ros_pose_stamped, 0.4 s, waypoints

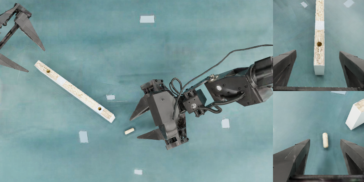R -83 13 46, -32 79 -51, 93 38 0, 40. L 72 250 83, -50 -70 -50, -81 58 -1, 55. Camera -166 2 797, 22 1 -98, 0 -100 -1
right_pose: {position: {x: -0.0826, y: 0.0126, z: 0.0457}, orientation: {x: -0.485, y: -0.723, z: -0.275, w: 0.409}}
right_gripper: {position: 0.0395}
left_pose: {position: {x: 0.0723, y: 0.2499, z: 0.0834}, orientation: {x: 0.394, y: -0.772, z: 0.230, w: 0.443}}
left_gripper: {position: 0.0546}

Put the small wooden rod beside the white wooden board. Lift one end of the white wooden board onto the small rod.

right_pose: {position: {x: -0.0868, y: 0.0267, z: 0.0072}, orientation: {x: -0.466, y: -0.734, z: -0.262, w: 0.419}}
right_gripper: {position: 0.0379}
left_pose: {position: {x: 0.0496, y: 0.2180, z: 0.0310}, orientation: {x: 0.393, y: -0.773, z: 0.227, w: 0.443}}
left_gripper: {position: 0.0515}
